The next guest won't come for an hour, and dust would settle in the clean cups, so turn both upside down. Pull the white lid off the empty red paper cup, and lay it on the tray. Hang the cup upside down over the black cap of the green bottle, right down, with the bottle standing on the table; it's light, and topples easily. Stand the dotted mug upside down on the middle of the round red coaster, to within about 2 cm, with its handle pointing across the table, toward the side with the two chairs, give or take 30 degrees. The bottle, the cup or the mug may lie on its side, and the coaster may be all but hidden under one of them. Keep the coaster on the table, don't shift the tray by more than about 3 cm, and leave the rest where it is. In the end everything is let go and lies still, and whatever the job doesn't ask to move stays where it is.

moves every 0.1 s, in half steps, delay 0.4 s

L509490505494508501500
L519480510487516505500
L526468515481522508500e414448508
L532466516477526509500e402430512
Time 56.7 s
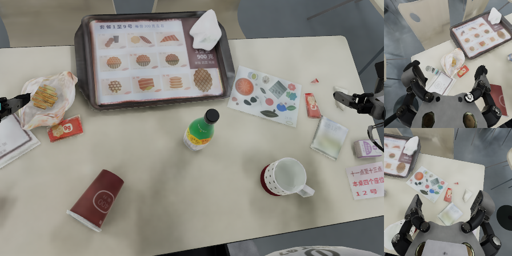C570 R631663335473559576594498535121e665637211 L433654316524557579596499471120e462646209

L533476508474526515500
L538478505474526515500
L542480499474524517500e436426529
L543484495474522519500e429410518
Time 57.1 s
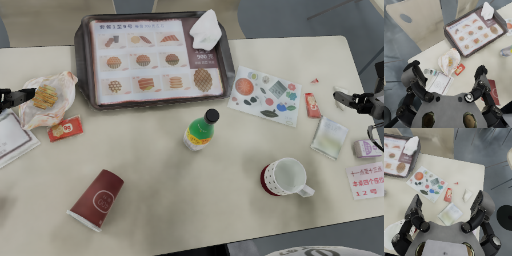C570 R631663335473559576594498535121e665637211 L438649318532565569592497460120e452640211

L545500479473520521500
L548510472473516523500
L551520462475512521500e463430506
L546526455477508521500e471438503
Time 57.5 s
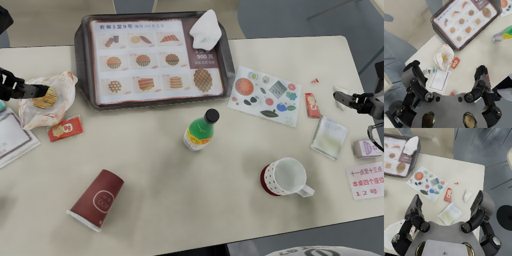C570 R631663335473559576594498535121e665637211 L447645319536580549583497445120e438626217

L535526458480506518500
L533530458484504514500
L534536454484500514500
L537542448484500514500e490474499
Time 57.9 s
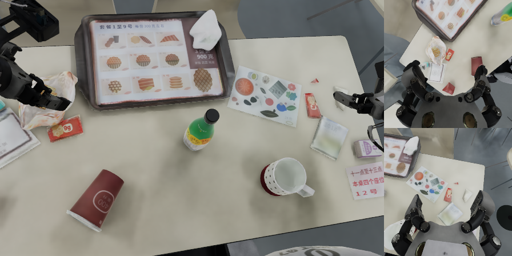C570 R631663335473559576594498535121e665637211 L457647312527592530578497438120e430611219

L520524468491500509500
L518526468493498509500
L521536456489494511500
L531546443485496510500e496486500
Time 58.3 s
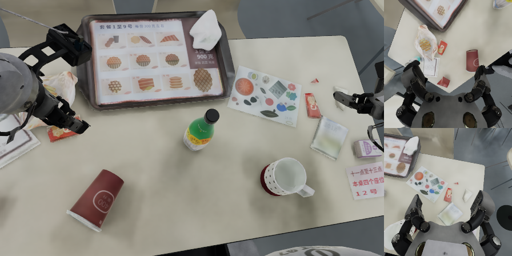C570 R631663335473559576594498535121e665637211 L464654303517597518578498437120e427606219

L516528466491498507500e494478501
L514526469495498507500
L519538458493494507500
L529548445489494507500
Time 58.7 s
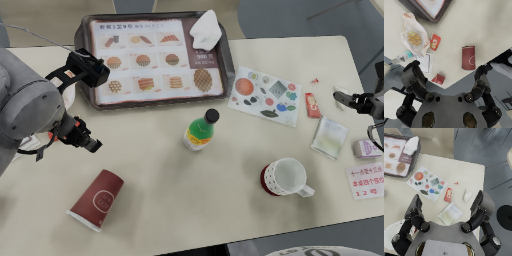C570 R631663335473559576594498535121e665637211 L469661295510599511580498440120e427604219

L518532464491496505500e497490506
L518532464491496505500e497486508
L515538458493492507500
L522544450491494505500
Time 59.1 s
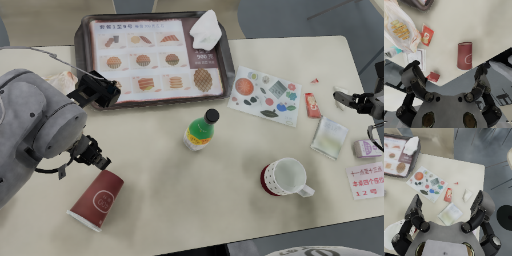C570 R631663335473559576594498535121e665637211 L473668288504600506582500443120e426603218

L516530466494498503500
L514526471494496503500
L512526471494494503500e499490510
L512524471494496501500e499486512
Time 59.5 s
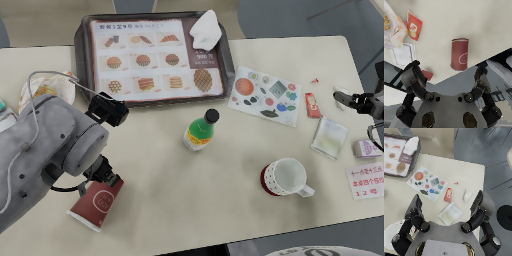C570 R631663335473559576594498535121e665637211 L476675280500600501585500448120e426602219

L504516480
L506514485498498504500
L504512486
L506512487
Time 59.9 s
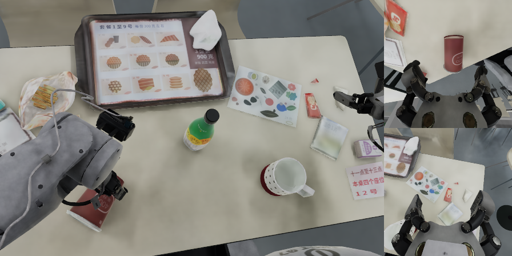C570 R631663335473559576594498535121e665637211 L479681273498600496587500450120e427603220

L505512489498498500500e499486510
L506512487e499484512
L499508492498498504500
L501504494
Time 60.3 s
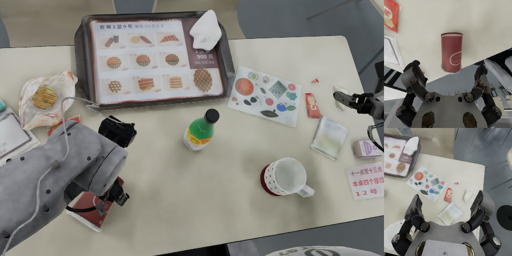C570 R631663335473559576594498535121e665637211 L480683271496600495587501452120e427603221

hold
hold
hold
hold
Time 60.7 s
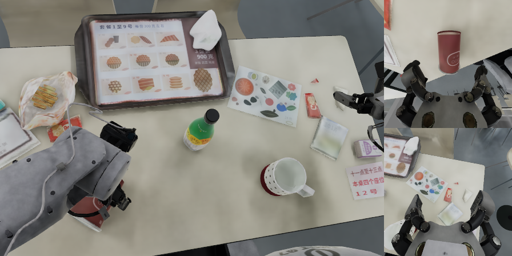C570 R631663335473559576594498535121e665637211 L481685268496600493588500453120e427601222

R478480499503496492500 L498530498
R456458497508492487500 L497560494500498500500
R464464500507492491500 L497546488
R464468498507492489500 L499536490
R454460496508490485500 L500542498
R440448495510486483500 L499550492
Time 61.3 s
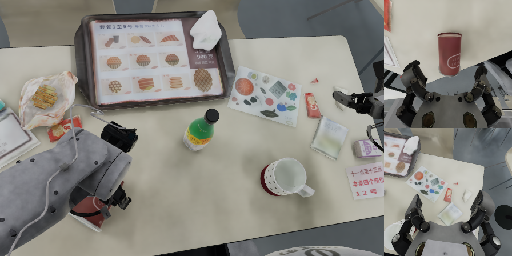C570 R629661335475559576593494536121e666636212 L481689269496600494588501453120e427603223

R462464499507492489500 L499534494
R460466497507492489500 L499526494e501498508
R452458496510488483500 L500526498e503498508
R440448495512486481500 L498528498
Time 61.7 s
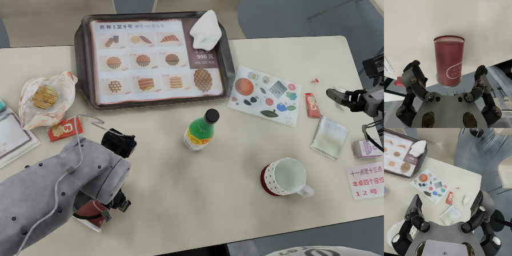C570 R620653334475558578590483541121e667635215 L481698268496600494589501454120e428606223

R464466498507492489500 L498518498
R460468497508490487500 L498512496
R452462494510488481500 L500510498
R442454493512486481500 L500510498
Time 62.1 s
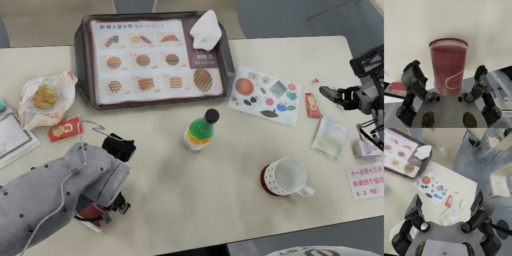C570 R611645334476556580584471546121e668633221 L481704267496600493589501454120e429607224

R442454493513484479500 L500506498500498500460
R438454493513484477500 L500504498500498500460
R448462494512486483500 L502502498500500500460
R445462491512484481500 L502502498500500500460
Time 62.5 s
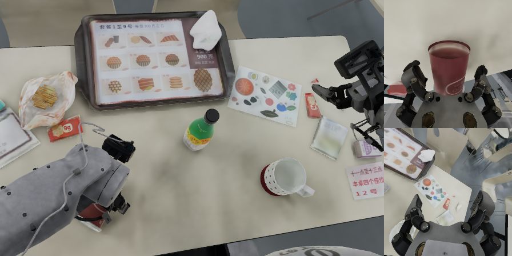C570 R602639333476553581577459550121e668633228 L480706267496600493589501454120e430608225

R441462489513484475500 L500502498500500500460
R451466492512486483500 L500500498500500498460
R451470492512486483500e487486545 L500500498500500498460
R443468489515482474500e479484556 Le499492508
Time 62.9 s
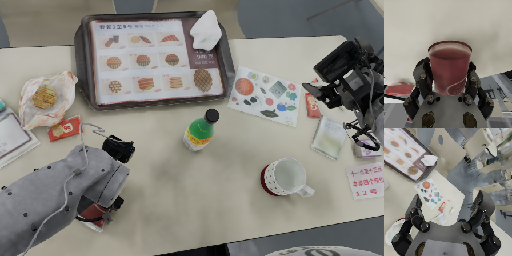C570 R592631331476550583564444553121e665633238 L480707267496600493589501454080e430608225

R457474491510486483500 Le499492508
R459478491510488485500 L498486502
R449476488513484473500 L498470502
R443478485515482474500 L503448506501494494490
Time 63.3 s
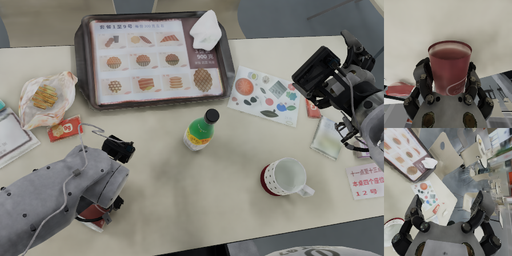C570 R582625329475547584548431553121e660632247 L481707267496600493589500454079e430608225

R451480486515482480500e482482536 L506432513502488486490
R463488487510486481500e488480531 L504434515504488486490
R467488490510488481500 L511438524504488486490
R465490490510488481500 L522438533504486484490
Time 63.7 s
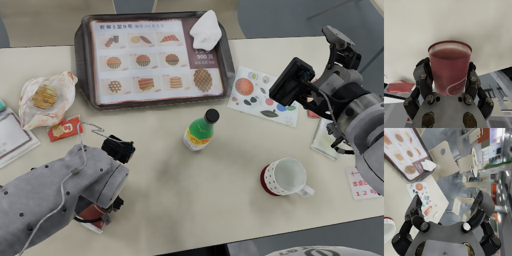C570 R572620327473544586530419551121e655631255 L481703266497600492589499455079e429605225

R465492490510488481500 L523436539504484482490
R479496493505492489500 L513460526503490490490
R481498494505492489500 L514464532505492491490
R475498491508488483500 L528454538502488486490
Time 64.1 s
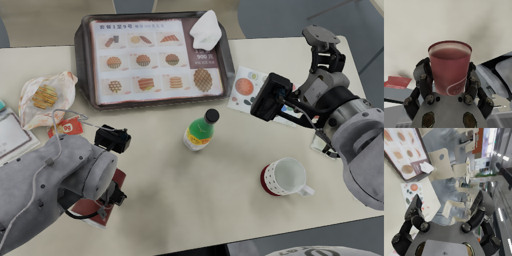C570 R564618324470541586513412546121e652628261 L483690269509599493593490464079e426600221

R469498488510486481500e491484521 L530446550504486484490
R481498494507492489500e496484516 L520466533503492490490
R483500494507492489500 L520470535503492492490
R477502491510490483500 L533462542501488488490
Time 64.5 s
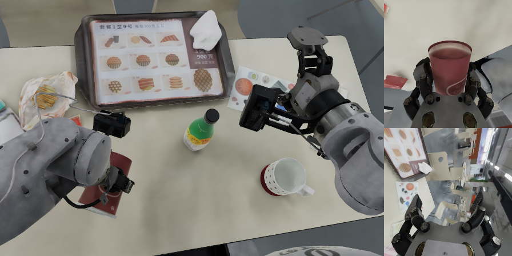C570 R559617323468540586500409542121e649627264 L488681274518598495594481471079e425598221

R471504486510486481500 L538454553504488486490
R481502492505492489500 L522472535503494492490
R483502492505492489500 L522474535503492492490
R477506489510488483500 L533466542501490488490
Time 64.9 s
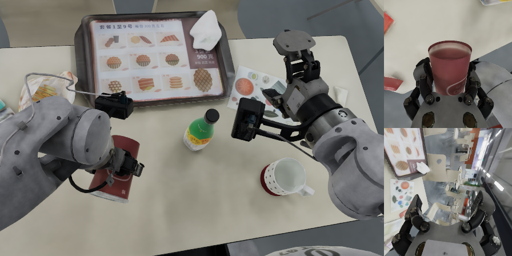C570 R555617321466538586488407536121e648625267 L493674282527596498594474479079e426598224

R473508487510486481500 L538458555504488486490
R483506492505492489500 L522472535503492492490
R485504492507492489500 L524472535503494492490
R481508490510488483500 L535466547501490488490
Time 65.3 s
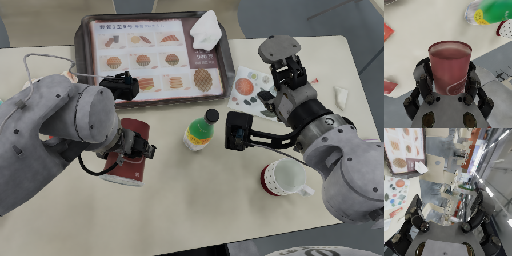C570 R551618319464537586475408529121e646624269 L499668289533594501593467485079e428600228

R475512487511488479500 L540460555502488486490
R485508492506492487500 L524474535501494492490
R485508490505492489500 L524474535503494492490
R483512488508490483500e500476516 L533466546501490488490
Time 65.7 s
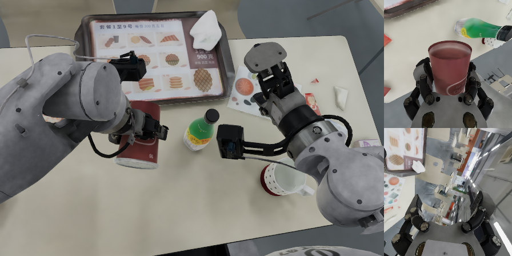C570 R547619317461535585464409521121e644623270 L505662297540592504591461490079e430601233

R480516485510486481500e500470518 L540460555504488486490
R487508492507490489500 L524474535503494492490
R498504500 L509488511
L502496502
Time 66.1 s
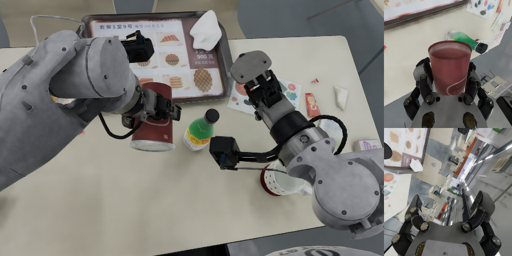C570 R543621314460535584452413514121e643622272 L511656305546589507589454496079e434603238

L502496502
L500496502
hold
hold
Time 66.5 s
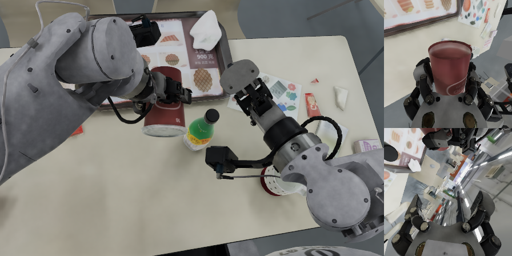C570 R541623313457535583446416508121e643619274 L515653311549586510587450498079e437604242

hold
R480510498495498507500 L500492518490494499490
R461520493490494517500 L500488536482488500490
R445530485485488524500 L501482557476482499490
R441532485482486530500 L500478566470478498490
R444532483482488532500 L499476572468478498490
R452528484482492528500 L500478566472480499490e559450566
R469520488488494517500 L501486544482486500490e537454543
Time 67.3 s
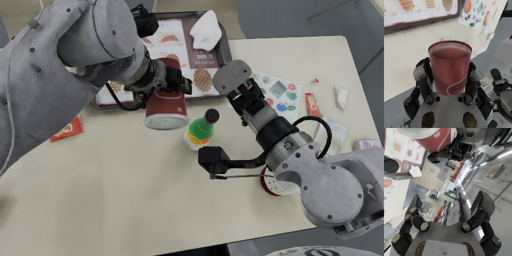C570 R536625312451535580453412510121e642620273 L515651316550587505586450508079e440603247

R473514489490496517500 L493496521495494505490
R469514486489498523500 L497502506
R470516482489498521500
R483512488493498511500 Le496478502
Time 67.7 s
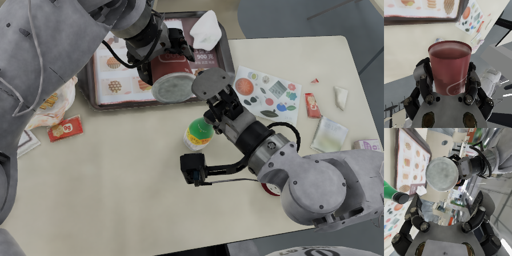C570 R525630309439532572471406517121e641624271 L516646328552585493583452530079e450597260

R487508488495500509500 Le496472502
R487504488497504512500 L492502501
R486506486497504510500
R487506488497502510500
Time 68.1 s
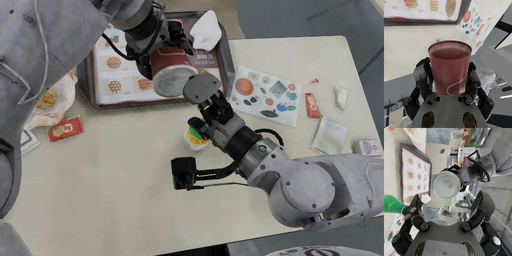C570 R520633307433528569484404523121e639628269 L516646329551586493582453532079e452594262

R489506489497502510500
R489506489497504510500 Le498472502
R489506489497504510500 Le498470502
R493504491 L494502501
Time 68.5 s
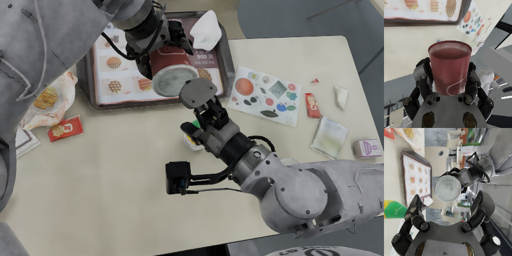C570 R518633305433524570491404525121e637631268 L515646330550586493583454532079e452591262

R497502496
R498500500
hold
hold
